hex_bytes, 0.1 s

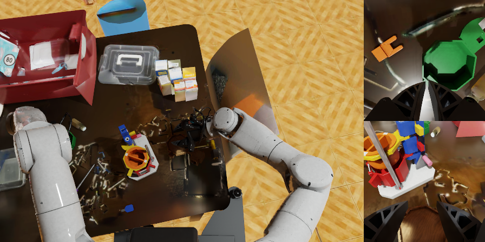R -36 1089 378, -76 65 3, 7 4 100, 43. L -505 1126 355, 3 100 1, -2 -1 100, 14. Camera 1194, -1 92 38, 100 1 0

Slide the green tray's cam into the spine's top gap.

8008008008008008008677F37FE8018057FA808D8E
